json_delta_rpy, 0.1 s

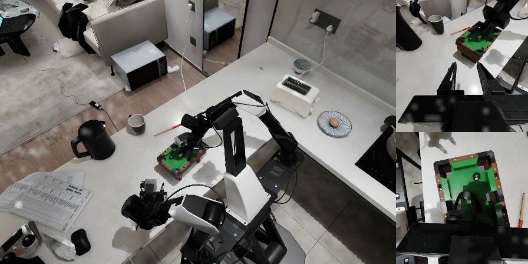R 319 83 130, 15 65 -74, 97 -23 -1, 16. L 260 278 190, 60 -69 -41, -75 -66 1, 42. Camera -158 469 1154, 41 -42 -81, -72 -69 0

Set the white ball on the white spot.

{"right": {"position": {"x": -0.6, "y": -0.2, "z": -2.1}, "grip": 0.01}, "left": {"grip": 0.41}}
